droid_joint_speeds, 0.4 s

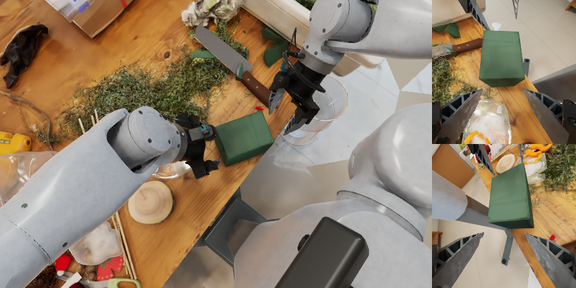R joints -8 24 -19 -123 43 30 66, 162 -265 122, -7 63 -77, 77 -46 -44, 74. L joints -17 -77 35 -105 -67 17 -33, 250 -114 116, -27 -43 -86, -85 52 0, 75. Camera 151 -3 765, 14 -19 -97, -78 -62 1

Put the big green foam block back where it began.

[0.01, 0.08, 0.15, -0.04, -0.03, 0.07, 0.16, 0.00, -0.10, 0.05, -0.04, -0.04, -0.04, 0.04, -0.08, 0.00]
